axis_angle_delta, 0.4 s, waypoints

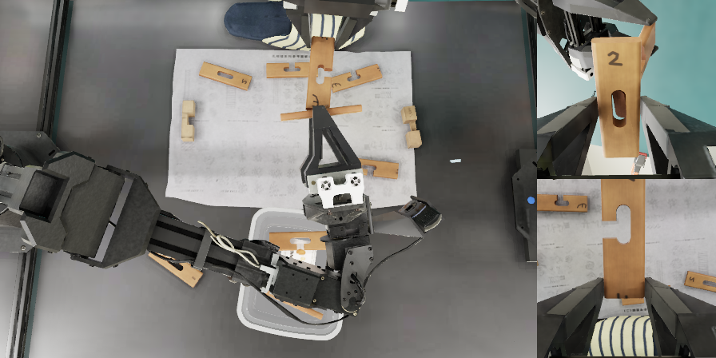R 144 -31 283, -37 3 -93, 8 100 0, 27. L 47 -30 271, 94 16 29, 29 5 -96, 27. Camera -141 14 790, 22 3 -98, 3 -100 -2

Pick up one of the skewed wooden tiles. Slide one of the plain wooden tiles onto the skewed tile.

right position: 0.0 0.0 0.0; rotation: 0.36 -0.18 -0.91 0.2; gripper: 0.0
left position: 0.3 0.7 0.0; rotation: -0.10 0.98 -0.17 10.8; gripper: 0.0
